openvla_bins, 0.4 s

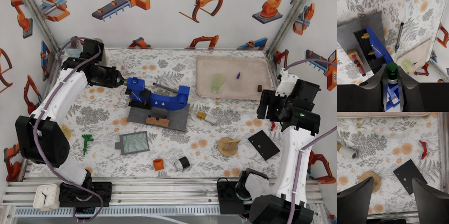R 363 -4 839, 4 -26 96, 100 8 -2, 63. L -194 -123 923, 14 1 99, 19 -98 -2, 14. Camera 954, 2 -49 -87

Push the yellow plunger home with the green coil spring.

128 128 128 128 128 128 167 128 128 128 129 129 129 0
